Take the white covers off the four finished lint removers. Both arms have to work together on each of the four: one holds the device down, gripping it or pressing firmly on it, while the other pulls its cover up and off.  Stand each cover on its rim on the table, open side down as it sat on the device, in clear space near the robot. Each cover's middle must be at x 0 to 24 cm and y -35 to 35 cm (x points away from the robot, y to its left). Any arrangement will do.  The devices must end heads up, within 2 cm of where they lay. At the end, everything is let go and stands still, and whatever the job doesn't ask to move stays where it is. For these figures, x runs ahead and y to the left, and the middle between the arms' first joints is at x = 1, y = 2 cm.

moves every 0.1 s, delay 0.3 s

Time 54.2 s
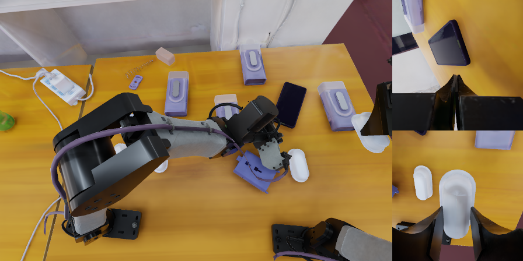C567 R593601289493594532600505507035 L548625315579555527451583474000

R503538501509504494490 L487424509517507480500
R506535506510505494490 L494427507517507481500
R508529511510504494490 L504429507517506481500
R509525513510504493490 L508431507517506482500
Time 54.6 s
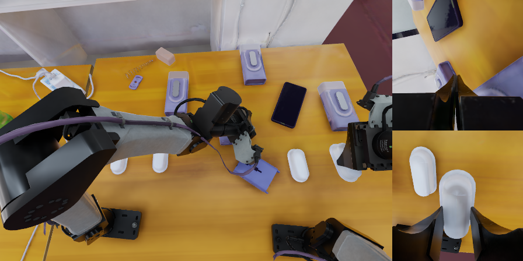C567 R588618278492595531600506506035 L534621318581553527454584473000

R510519515510504493490 L511432507517505482500
R510517515509503494490 L511432507517505482500
R511511515508503494490 L511432508517504482500
R510508514507503495490 L511432508517504483500
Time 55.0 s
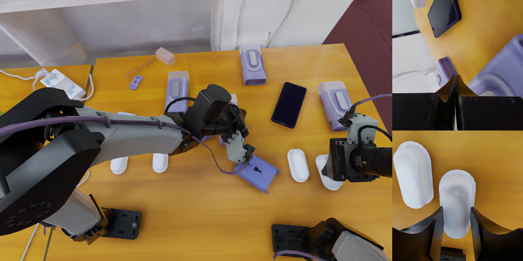C567 R587630276493594533600506504035 L532620317582552525454585474000

R509504513506503495490 L510436509516503484500
R508500511505503496490 L509448507513502486500
R507499509503503497490 L508464506510501489500
R506499507502503497490 L506479504506500493500
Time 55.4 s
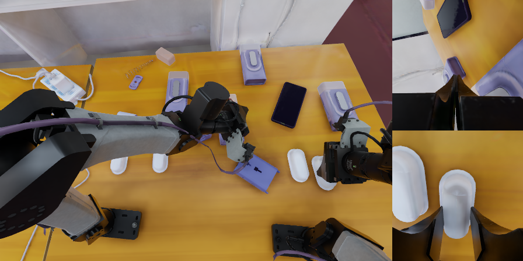C567 R587634278496593537600503504035 L533612318585545526459589480000

R506499506502502497490 L503488503504500496500
R505499505502502497490 L502493502502500497500
R505499504502502498490 L501496501
R504499504
